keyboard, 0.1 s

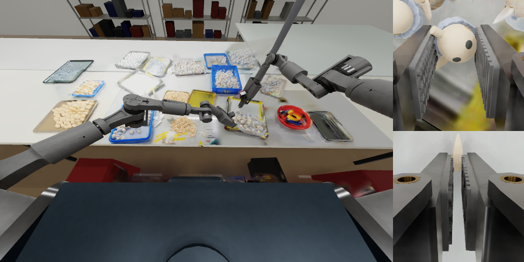R 342 595 619, -14 99 -3, -15 1 99, 4. L 257 595 450, 67 71 21, 31 -1 -95, 23. Base. Head 0 57. Camera 618, 1 84 54, 100 -1 0

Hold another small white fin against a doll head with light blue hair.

R> x4 L> r1 w1 x5
